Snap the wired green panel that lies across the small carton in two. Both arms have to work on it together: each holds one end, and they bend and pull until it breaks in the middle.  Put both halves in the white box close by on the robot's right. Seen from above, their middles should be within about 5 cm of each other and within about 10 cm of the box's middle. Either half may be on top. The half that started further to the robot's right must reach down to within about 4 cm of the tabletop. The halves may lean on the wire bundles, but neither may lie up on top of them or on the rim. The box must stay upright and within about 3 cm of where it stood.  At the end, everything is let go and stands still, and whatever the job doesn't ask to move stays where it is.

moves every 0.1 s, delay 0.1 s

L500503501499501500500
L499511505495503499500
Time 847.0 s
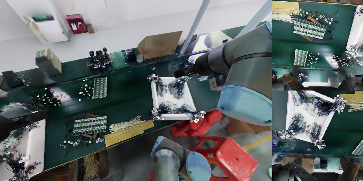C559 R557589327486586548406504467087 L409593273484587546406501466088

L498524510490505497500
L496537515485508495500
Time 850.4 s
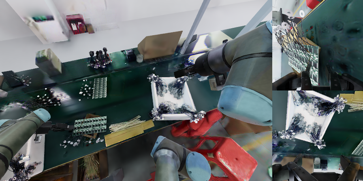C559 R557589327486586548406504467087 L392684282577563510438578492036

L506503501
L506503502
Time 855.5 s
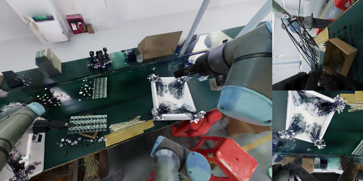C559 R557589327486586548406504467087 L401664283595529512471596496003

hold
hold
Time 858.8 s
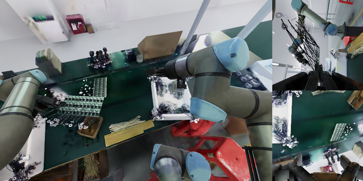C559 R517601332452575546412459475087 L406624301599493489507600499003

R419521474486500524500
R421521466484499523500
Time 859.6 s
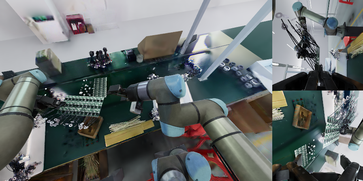C559 R469613304419557516443418499087 L406624301599493489507600499003

R477507470490497506500
R486504481494498504500
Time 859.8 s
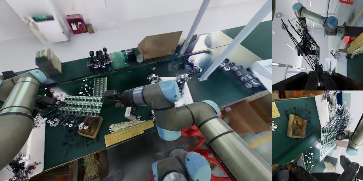C559 R465614298417554511446416504087 L406624301599493489507600499003

R494503491497500502500
R498501497
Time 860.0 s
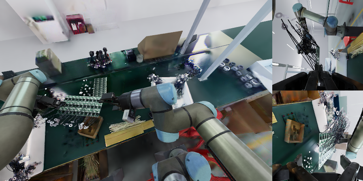C559 R463614295416553509447415505087 L406624301599493489507600499003

hold
hold
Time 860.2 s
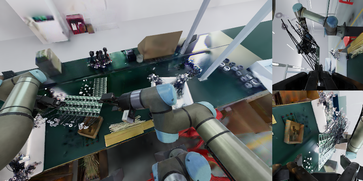C559 R463614295416553509447415506087 L406624301599493489507600499003

hold
hold
R496504500501499506460
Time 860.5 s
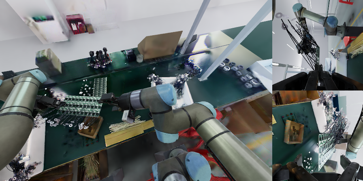C559 R463614295416553509447415506087 L406624301599493489507600499003

R491507501502499513460
R488510502502499518460
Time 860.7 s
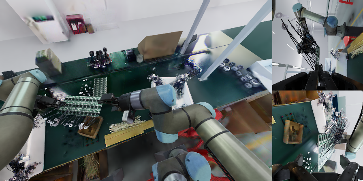C559 R462616295412547509453412504070 L406624301599493489507600499003

R488510503502499518469
R488509502501500517478
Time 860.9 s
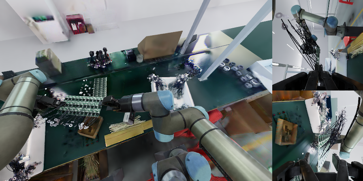C559 R459617296407536509464407503045 L406624301599493489507600499003

R487508502501500516488
R490505501500500510495
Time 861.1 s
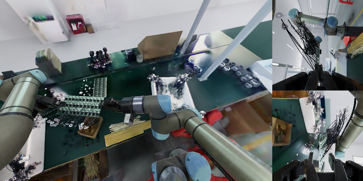C559 R457618296404526510474404502033 L406624301599493489507600499003

R490504501501499509493
R489501501501500510493
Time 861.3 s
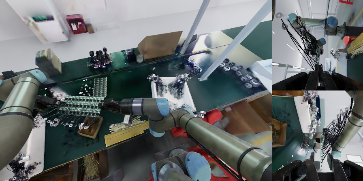C559 R456619296403522510478402502033 L406624301599493489507600499003

R487502502501500512486
R487502502500500510493
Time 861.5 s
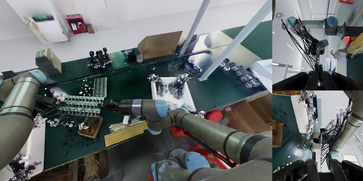C559 R453620297401514510486401501026 L406624301599493489507600499003

R492501501500500506493
R496501501500500502480
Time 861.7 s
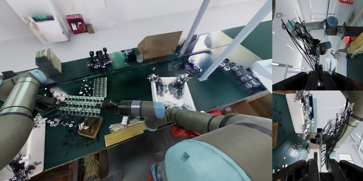C559 R451620297401509510491400501019 L406624301599493489507600499003

R500499500501500500480
R500500500501500500481
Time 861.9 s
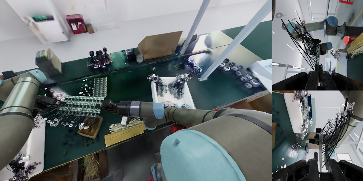C559 R451620297401509510491400501003 L406624301599493489507600499003

hold
hold
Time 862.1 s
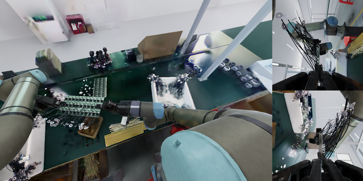C559 R451620297401509510491400500003 L406624301599493489507600499003

hold
hold
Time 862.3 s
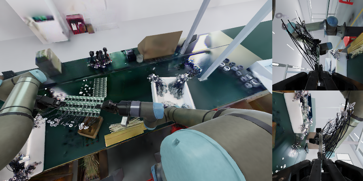C559 R451620297401509510491400501003 L406624301599493489507600499003

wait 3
R500498500500500498497 L500499500500500502497
R499497500499500496497 L500497500501500504497
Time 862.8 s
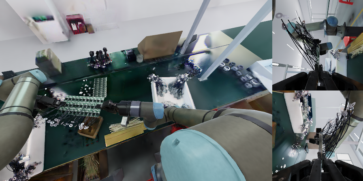C559 R451620297401509510491400501003 L406624301599493489507600499003

R499495500499500494497 L500495500501500506497
R499496500499500493497 L500493500501500507497
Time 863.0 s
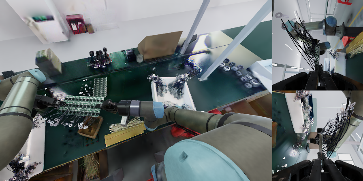C559 R451619297401513510487401501003 L406624301599497489503600500003

R500495500499500493497 L500493500500500507497
R500495499499500493497 L500492499501500507497
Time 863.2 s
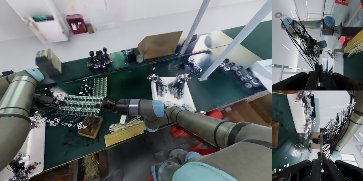C559 R451618297402517510483402502003 L406622301599501489499600500004

R499494499499500493497 L500493499501500507497
R499494500500499492497 L500492499501500508497
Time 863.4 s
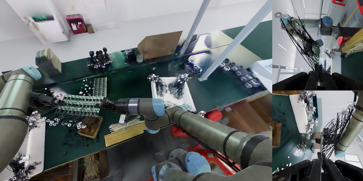C559 R451618297403522510478402503003 L406621301599505489495600501003

R501493500500499492497 L498492500501500508497
R503492500500499492497 L497491500501500508497
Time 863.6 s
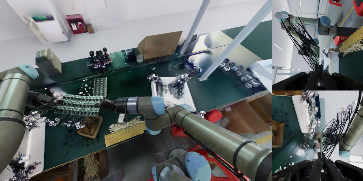C559 R451617297404527509473404503003 L406620301599511489489599501003

R505490499499500491497 L494489500501500509497
R506488500499500490497 L492487500501500511497
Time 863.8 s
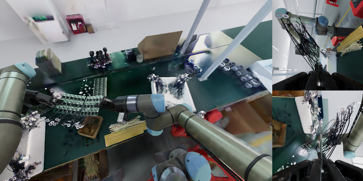C559 R452615297406532509468405503003 L405619302598516489484599501003

R505491499500500493497 L493490500501500507497
R502496500500500497497 L497496500501500503497
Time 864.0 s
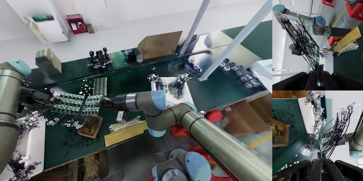C559 R453613297408537509463407504003 L403616302597522489478598502003

hold
hold
